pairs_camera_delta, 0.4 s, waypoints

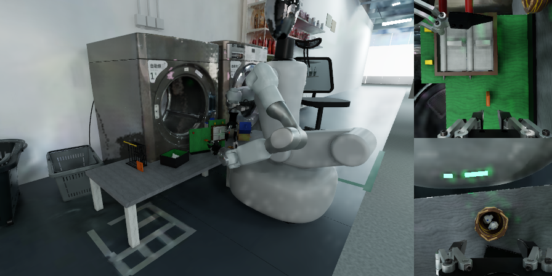R 162 8 1475, -8 95 29, -74 14 -66, 78. L 9 34 1398, -42 -27 87, -1 96 29, 22. Camera 758, 1 -96 -29

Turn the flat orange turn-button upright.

R: position x=+0 y=+0 z=+0 grip=+1 | L: position x=-9 y=-17 z=+43 rotation rx=+0.8 ry=-0.2 rz=-1.0 grip=+1
